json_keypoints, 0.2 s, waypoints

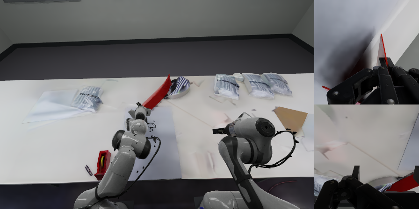R 351 -362 390, 46 -1 -89, 1 100 0, 89. L 853 162 65, 81 5 -58, 48 52 71, 7. Camera -47 33 1131, 65 -2 -76, -5 -100 -2
{"right": {"points": [295.9, -361.6, 496.4, 350.8, -416.6, 390.0, 351.7, -307.8, 389.8]}, "left": {"points": [755.9, 155.7, 134.5, 859.8, 168.7, 74.3, 846.9, 154.7, 55.2]}}

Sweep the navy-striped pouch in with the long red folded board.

{"left": {"points": [790.6, 128.9, 123.9, 894.5, 131.5, 63.0, 884.3, 121.8, 48.5]}}
